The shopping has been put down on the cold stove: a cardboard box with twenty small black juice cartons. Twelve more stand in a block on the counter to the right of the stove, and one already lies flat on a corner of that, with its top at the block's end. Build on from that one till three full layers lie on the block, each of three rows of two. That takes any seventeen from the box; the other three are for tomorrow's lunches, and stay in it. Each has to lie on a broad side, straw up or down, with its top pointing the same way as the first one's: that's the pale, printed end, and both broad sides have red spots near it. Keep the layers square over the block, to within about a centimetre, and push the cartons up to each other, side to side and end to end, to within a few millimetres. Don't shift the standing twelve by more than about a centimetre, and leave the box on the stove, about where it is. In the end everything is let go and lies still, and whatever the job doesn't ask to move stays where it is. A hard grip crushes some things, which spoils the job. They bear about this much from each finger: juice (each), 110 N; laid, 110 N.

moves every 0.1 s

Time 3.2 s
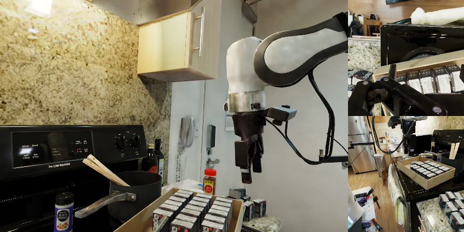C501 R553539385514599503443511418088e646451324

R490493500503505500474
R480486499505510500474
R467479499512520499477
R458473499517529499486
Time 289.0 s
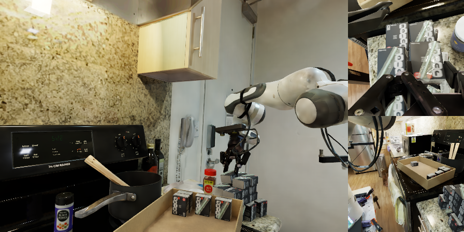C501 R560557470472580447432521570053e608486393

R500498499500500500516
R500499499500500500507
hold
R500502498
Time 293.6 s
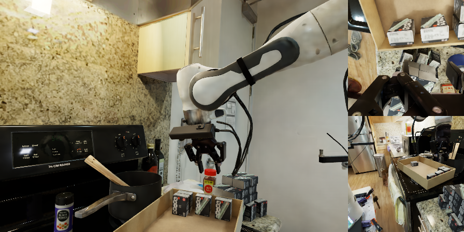C501 R531547423528594520415515551057e609456345

R464531447526486498500
R473532464525488501500
R480531478523490502500
R489524494518493503500
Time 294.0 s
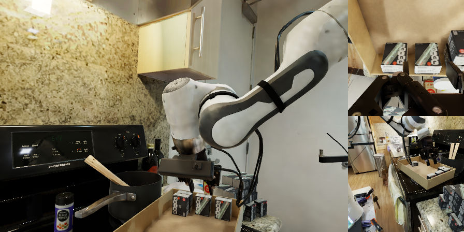C501 R525557411527585545409508541057e610454340

R494516504513496503500
R494506508508498504500
R492499507504500505500
R490495505502501505500
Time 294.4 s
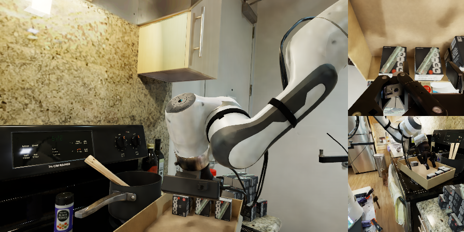C501 R525562411525580555407505536057e610454339

R490493504501502505500
R490493505501502505500
R490494504501502505500
R491495504501502504500
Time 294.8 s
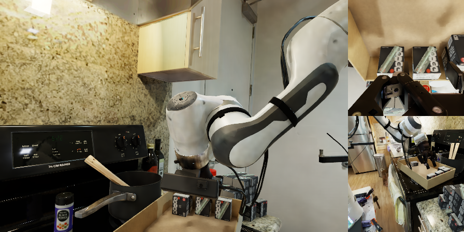C501 R524562411523580555407502536057e611454339

R493496504
R495497503
R496499502
R497500501
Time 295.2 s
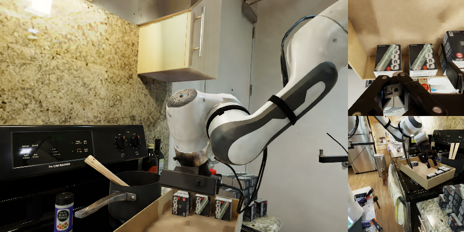C501 R523560412522581555407500537057e611454339

R498501500
R499502500
R499502500
R500502501
R500502501
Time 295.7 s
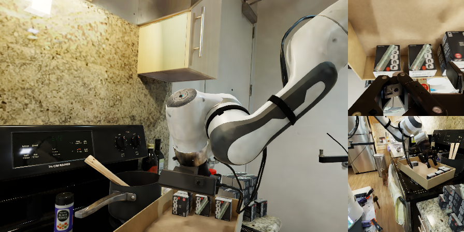C501 R523560412522581555407499537057e611454339

hold
hold
hold
hold
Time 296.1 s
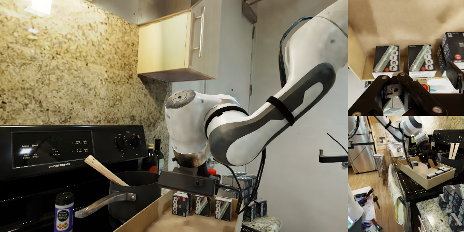C501 R523561412522580555407500537057e610455340

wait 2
R502505501
R502511502
R503517504
R502520505
R502519506
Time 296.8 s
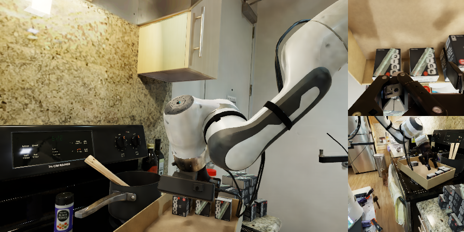C501 R523564413524580555408501538057e608455340

R502517507
R502513507
R502509507
R502506505
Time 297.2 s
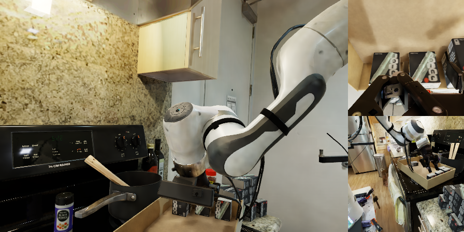C501 R524568415524580555408501539057e606456341

R502504503
R501503501
R501503500
R501503500
R501503500
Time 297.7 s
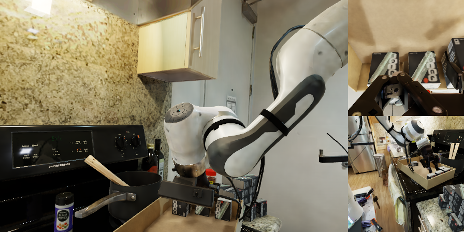C501 R524568416524580555408501538057e606456341

R502502500
R502501499
R501500498
R501498498
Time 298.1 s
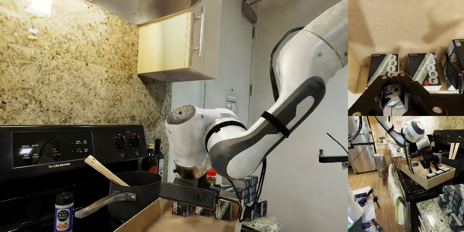C501 R524569416523580555407500538057e606456341

R501497498
R501497498
R501497498
R501498499
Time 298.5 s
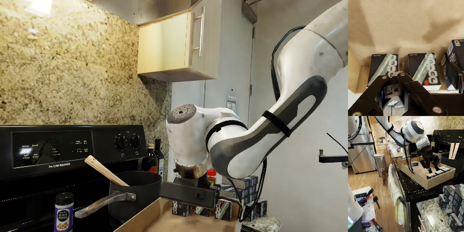C501 R524569416522581555407500537057e606456341

hold
hold
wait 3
R501500503
R502501507
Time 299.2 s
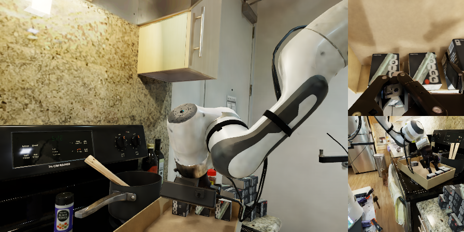C501 R524568416522581555407500538057e607456341

R504502511
R505503513
R506504516
R506505518
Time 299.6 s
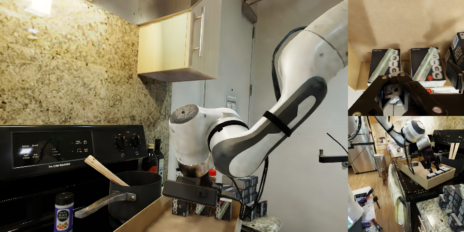C501 R526568419523580555408500539057e607456342

R504505515
R501504511
R500504506
R499504503
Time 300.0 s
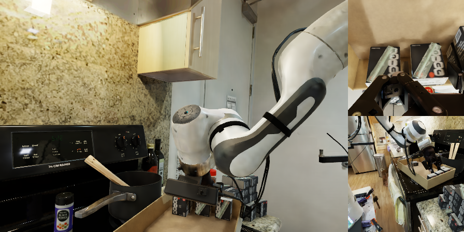C501 R527568421522580555408499539057e607456342

R498504502
R498503501
R498503501499498499480
R498503501499498499480
R498503501499498499484
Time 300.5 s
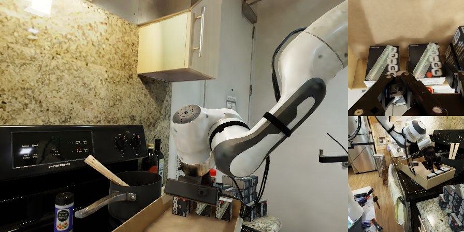C501 R527568421522580556408499539048e607456342

R499504501499498498489
R499503501499498498489
R499503501499499498489
R499504501
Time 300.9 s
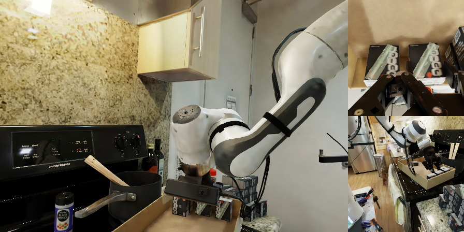C501 R527568421522580556407499538048e607456342

R499504501
R499504501
R499504501
R494494495500500501490
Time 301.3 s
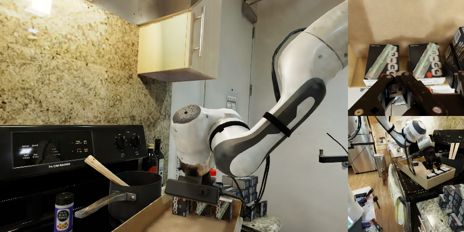C501 R527568421522580556407500537048e607456342

R489485490500501502490
R486471486499501503490
R484458483497502504490
R488441479490505506490
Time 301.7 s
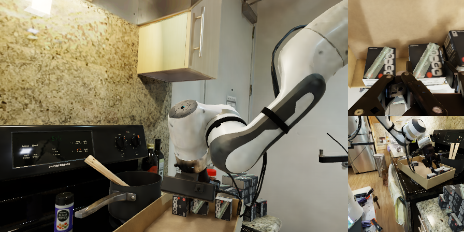C501 R523565418521582554407499538048e608455342

R493427475484507507490
R509424483470512513490
R523425493459517518490
R539447516454518522490
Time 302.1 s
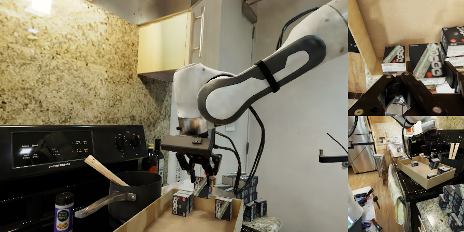C501 R525548413517596522413504549048e615453342

R549467536454519524490
R546484541462516523490
R538493538470513520490
R527495532475511519490
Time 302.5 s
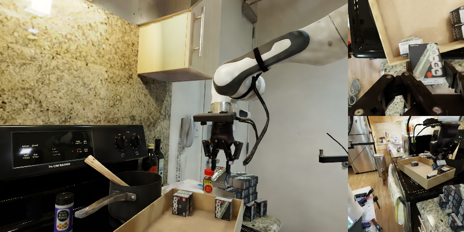C501 R542545426496598481422508561048e620453348

R520495529477510518490
R519493533478509520490
R521492538478510522490
R522494540479509522490
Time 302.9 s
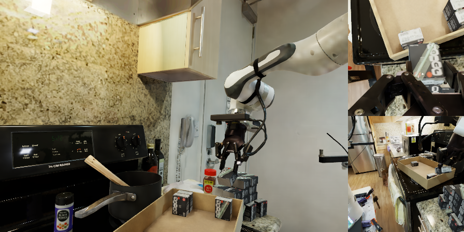C501 R550546435474588460427508567048e617456356

R521498540481508521490
R513500530487505515490
R505501521492502509490
R496496510496500504490
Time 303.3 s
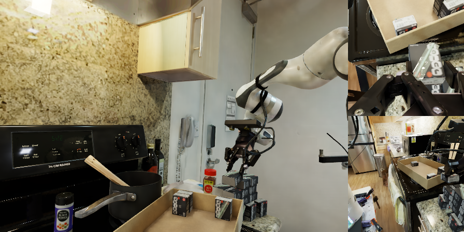C501 R557550444459577452430507571048e614461366

R491489503498500502490
R491484500
R493482499
R494483498
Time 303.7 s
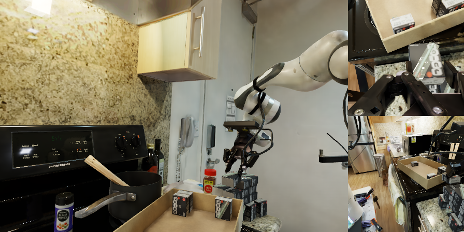C501 R556551446459577451429507570048e612463368

R495484498
R496486498
R498490498
R499494498
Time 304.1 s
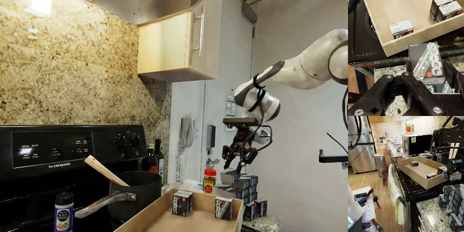C501 R555548445458576450429507570048e612463368

R500497498
R501499498
R501499498
R501500498
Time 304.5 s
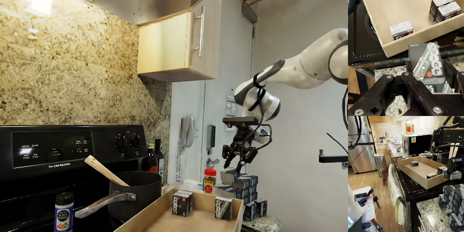C501 R555547445458576450430507571048e612463368

R501500498
R501501498
R501501498
R501501498
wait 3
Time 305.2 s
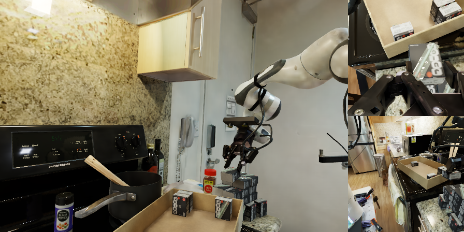C501 R555547445458575450430507571048e612462367

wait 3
R500508502
R500515503
R502520505
R503524507
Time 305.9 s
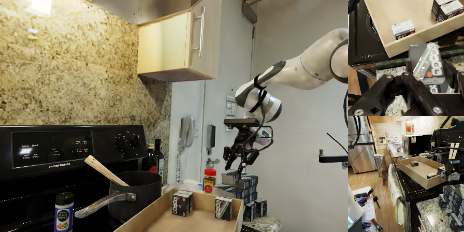C501 R556549444458575450430508571048e612462368

R504524511
R505522514
R507517516
R508513518
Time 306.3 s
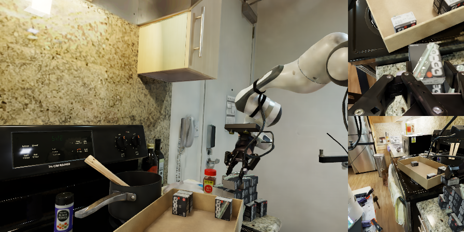C501 R557553445458575450430509571048e612463369

R507509518
R505507517
R502505515
R500505513
